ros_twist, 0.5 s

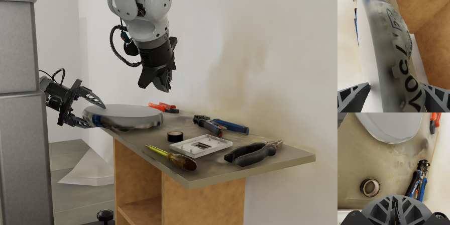R 299 -196 135, 46 48 -74, 70 31 64, 0. L 209 84 26, 80 -42 -44, -39 20 -90, 55. Camera -92 -944 247, 46 87 -20, 89 -46 0

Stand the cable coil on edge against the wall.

right_twist: {linear: {x: -0.014, y: -0.027, z: 0.006}, angular: {x: 0.07, y: -0.04, z: -0.06}}
right_gripper: {position: 0.000}
left_twist: {linear: {x: 0.000, y: 0.000, z: 0.000}, angular: {x: 0.00, y: 0.00, z: 0.00}}
left_gripper: {position: 0.015}
